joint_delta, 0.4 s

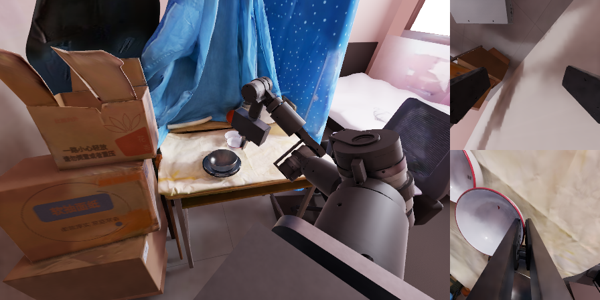R joints 148 -49 71 70 43 -108 -88, 502 -651 61, 21 -2 -98, -98 4 -21, 4. L joints -60 19 153 112 30 137 103, 327 483 331, 26 -4 -96, -3 100 -5, 86. Torso joints 467. Base. Head -51 37. Camera 120 -57 591, 50 -61 -62, -76 -65 2

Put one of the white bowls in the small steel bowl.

R614425461558514315684496 B500500499
